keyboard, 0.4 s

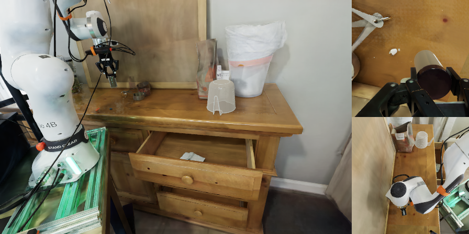R -429 233 1063, 0 100 0, -100 0 4, 44. Camera 355, -5 47 88, 100 10 0

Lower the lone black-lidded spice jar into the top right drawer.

> d33 r26 s44 e3 x39
